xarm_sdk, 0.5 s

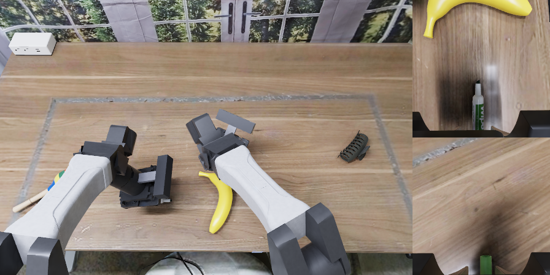R 498 -65 19, 52 -30 -80, -50 -86 0, 37. L 408 155 23, -1 -41 -91, -100 7 -2, 42. Camera 151 -4 765, 50 -1 -87, -4 -100 -1
right.set_servo_cartesian([498.0, -65.3, 19.5, -180.0, -37.0, -30.2])
right.set_gripper_position(429)
left.set_servo_cartesian([408.4, 154.9, 22.8, -178.7, -24.2, -94.4])
left.set_gripper_position(479)

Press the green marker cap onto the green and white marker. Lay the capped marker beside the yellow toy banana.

right.set_servo_cartesian([495.8, -68.5, 12.6, -180.1, -36.1, -29.4])
right.set_gripper_position(436)
left.set_servo_cartesian([406.8, 155.2, 13.5, -180.1, -24.0, -93.4])
left.set_gripper_position(478)
